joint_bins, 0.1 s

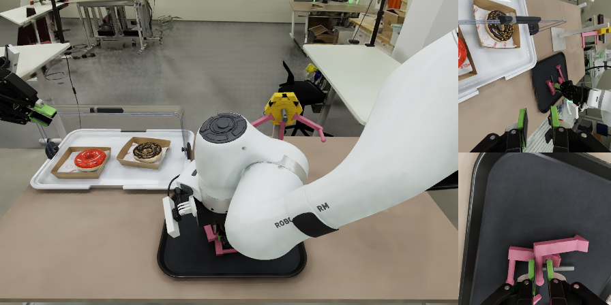R joints 26 4 29 -133 -18 143 -37, 328 19 35, 18 1 -98, 93 31 18, 18. L joints -16 -4 45 -116 -47 87 46, 492 431 255, 3 -81 -58, -13 -58 80, 34. Camera -56 14 581, 79 -2 -62, -1 -100 2

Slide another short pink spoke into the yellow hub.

128 128 128 128 126 128 129 0 128 128 128 128 128 128 128 98
